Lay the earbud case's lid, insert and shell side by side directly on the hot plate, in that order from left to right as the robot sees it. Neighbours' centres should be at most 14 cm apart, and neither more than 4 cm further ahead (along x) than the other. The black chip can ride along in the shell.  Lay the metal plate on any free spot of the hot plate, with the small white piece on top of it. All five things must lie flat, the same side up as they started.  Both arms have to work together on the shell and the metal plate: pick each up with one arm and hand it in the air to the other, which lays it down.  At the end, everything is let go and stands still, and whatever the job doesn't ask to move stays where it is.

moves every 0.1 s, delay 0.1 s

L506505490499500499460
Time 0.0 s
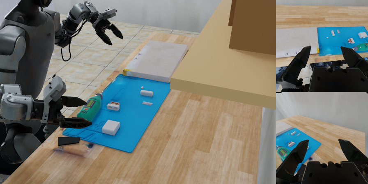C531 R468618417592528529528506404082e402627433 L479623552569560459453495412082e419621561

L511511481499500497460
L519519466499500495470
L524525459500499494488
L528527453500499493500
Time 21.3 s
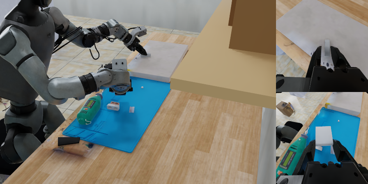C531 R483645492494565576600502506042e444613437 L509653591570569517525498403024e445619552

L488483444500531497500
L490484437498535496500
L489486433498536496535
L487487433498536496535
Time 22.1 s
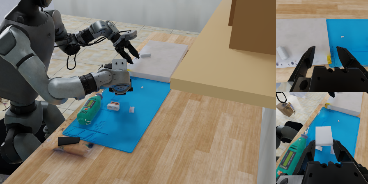C531 R483645492494565576600502506042e444613437 L497647553564568463453497412059e429626554

L480490437498535498500
L479491437498535498500
L478492438498536499500
L477493438498536499500e508493505
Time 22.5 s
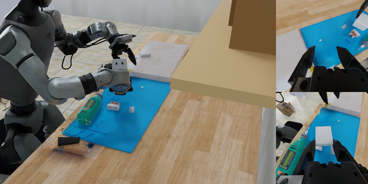C531 R483645492494565576600502506042e444613437 L491644532545566440422497438059e428625555

L478493441499536499500e513490506
L478495442498535499500
L484497451497528500500
L488501460497521501500
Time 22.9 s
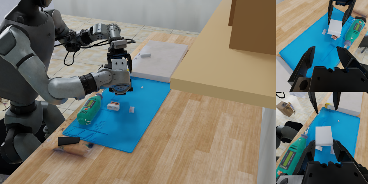C531 R483645492494565576600502506042e444613437 L484642513519565427404499474059e433623556

L493503472498514501500
L495503480498511501500e511494500
L497501489499507500500e506493503
L497498493498504500500
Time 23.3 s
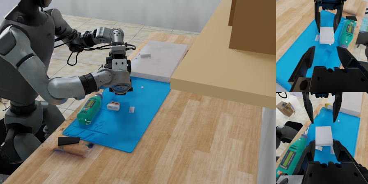C531 R483645492494565576600502506042e444613437 L482643505506566425401498490059e437622554

L498496494497502500500
L500495496
L500496497
L500496497
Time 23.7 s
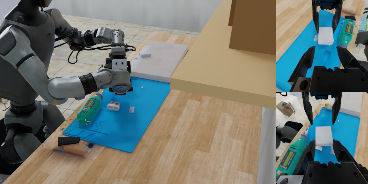C531 R483645492494565576600502506042e444613437 L482644504505565425400497491059e438621555

L500495497
L499495497
L499495497
L500495497
L500496497
L499496497
L499495497
L500495497
L500495497
L499496497
L499496497
L500496497
L499495497
L499495497
L500496497
L500496498
L500496498
L499495497
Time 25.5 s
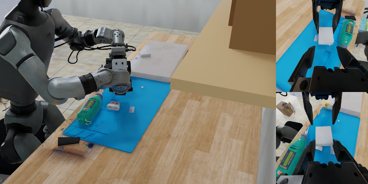C531 R483645492494565576600502506042e444613437 L482644504505565424400497491059e438621555

L499495497
L500496494
L501498490
L502500485498500499500
L502502482
L502502484499499500500
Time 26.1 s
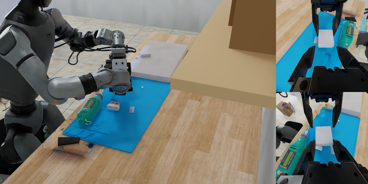C531 R483645492494565576600502506042e444613437 L482644501505565424400497491059e439622553

L501500487
L501498492
Re502495496 L501497494
Re502495496 L501496496498500499472
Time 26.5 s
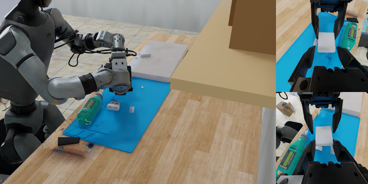C531 R484645492494565576600501506042e445613437 L483646497505565424401497490059e440623551

L500496496498500499472
R498500501 L500495497498501499483
L499495496498501499490
L499495496497501499490
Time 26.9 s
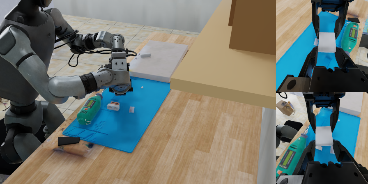C531 R483645492494565575600501507042e445611436 L483646497507566425401497489042e440623551

L500495496498501499490
R500499500501500500516 L499495496497502499490
R500499500501500500516 L499495496498502499490
R500499500500500500511 L500495496
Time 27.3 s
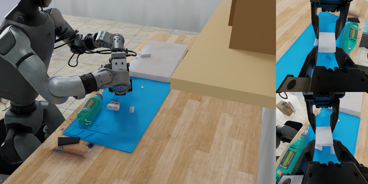C531 R483645492494565576600501507050e445611436 L483646497507565425401497489042e440623551

L500495497
L500495497
L500495497
L500495497
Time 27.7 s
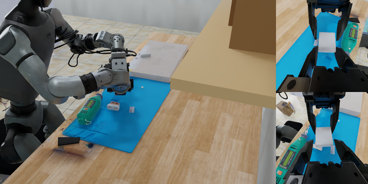C531 R483645492494565576600501507056e445611436 L483646497507565425401498489042e440623551

R502500490 L499495507
R504501480 L498495517
R517517481493504499500 L504495531497496499490
R528534488485509500500 L510494538496491499490
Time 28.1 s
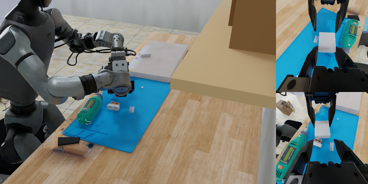C531 R485645488495566575600501506056e445611436 L482647502507566426401497488042e438623553

R529539493482510500482 L518495542496485499490
R524536491483509500482 L522495543497482498490
R513523492489505500490 L524495543497481498490e492494510
R506513493493502500500 L524496544498480498490e494494509
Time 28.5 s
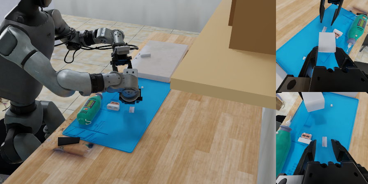C531 R493655488502576565600502496039e450609443 L488648517520566427404496471042e434621557

R501506495496500500500 L524496544497480498490
R500503498 L524497544497480498490
R499502499 L524497546498480498490
R499503499 L523498546498480498490
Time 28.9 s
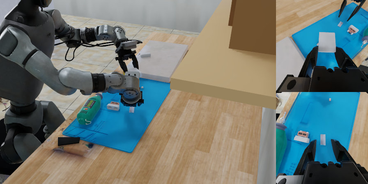C531 R494657486502578562600502494039e450609444 L495649532537566435415496448042e433620559

R499502499 L524498547498479497490
R499503498 L524498547499479498490
R499503498 L523500547499479498490
R500503498 L521503546499479498490
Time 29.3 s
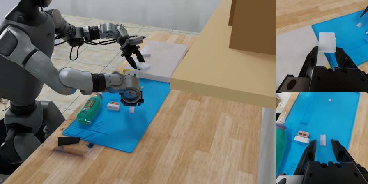C531 R494657487502578562600502494039e450609444 L504650548553566446430497428042e435618560

R500503498 L514509531499487498490
R499503498 L507513516499494498490
R499502499 L503512504
R499502499 L502509499
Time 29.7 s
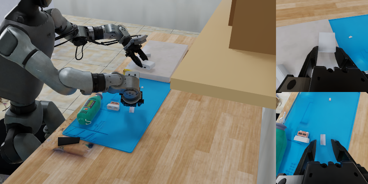C531 R494657486502578562600502494039e450609444 L508653559561566455442498418042e438617559

R499503498 L503502498
R499503498 L502498498
R499503498 L502497497
R499503498 L501497497
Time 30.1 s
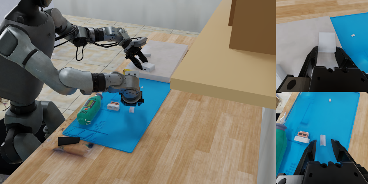C531 R494657487502578562600502494039e450609444 L508656559561566456443498418042e439618558

R499503497 L501497497
R500503498 L502497497
R500502499 L502497497
L501497497
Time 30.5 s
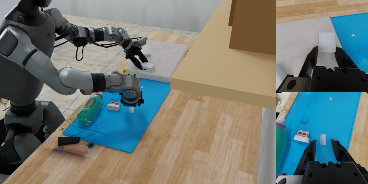C531 R494657486502579561600502494039e450609444 L508656559561566456443498418042e439618558

L501497497
L501497497
L501497497
L501497497
L501497497
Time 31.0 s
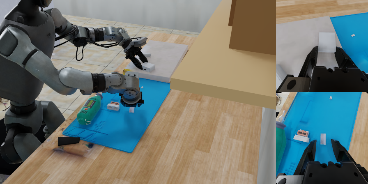C531 R494658486502579561600502495039e450609444 L508656559561566456443498418042e439618558

L501497497
L501497497
L501497497
L502497498
L501498499
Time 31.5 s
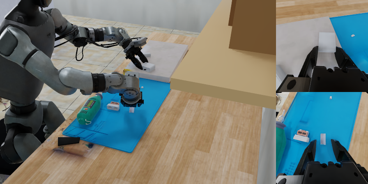C531 R494658486502579561600502495039e450609444 L508656559561565456443498418042e439618558

hold
L501498499
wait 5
R500505499500501500500 L501499499499501500514
R499510499 L501499499499501500514
R499515498500502500500 L500500500500500500510
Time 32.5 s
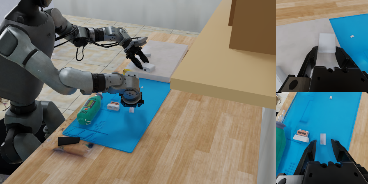C531 R494658486502579561600501495039e450609445 L508655559562564454442498419048e439618558

R499517496
R499514496
R499510496
R499506498 L499491500
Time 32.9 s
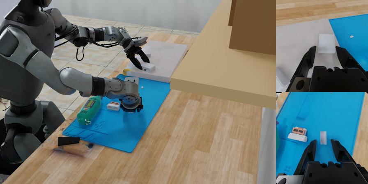C531 R494663486503579561600501493039e450610446 L508655558561564454442498419054e439618558

R499505498 L499481500
R499505498500501501470 L490477481499508499500
R498505498500501501470 L481479463497517499500
R497504497499501501483 L474483449496523498500
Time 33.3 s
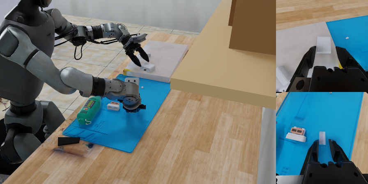C531 R495663486504579562600500494022e450610447 L506650555559564451438498422054e436617559

R497504497499501501493 L474485444495525497500
R497504498499501502493 L472487443495525497481
R497504498499501502493 L471488443495525497481
R497497497 L470490443496526497489
